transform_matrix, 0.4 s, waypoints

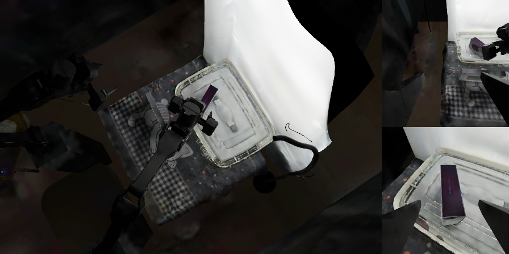R 590 38 96, 66 32 -68, 43 -90 0, 85. L 358 245 277, 77 -1 -64, -1 -100 0, 86. Camera 413 -182 1284, 9 14 -99, 85 -52 0
right matrix: 0.616 0.433 0.658 0.590 0.293 -0.902 0.319 0.038 0.731 -0.003 -0.682 0.096; gripper: 0.085
left matrix: 0.637 -0.008 0.771 0.358 -0.006 -1.000 -0.006 0.245 0.771 -0.001 -0.637 0.277; gripper: 0.086

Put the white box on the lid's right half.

right matrix: 0.617 0.432 0.657 0.576 0.294 -0.902 0.317 0.032 0.730 -0.003 -0.684 0.130
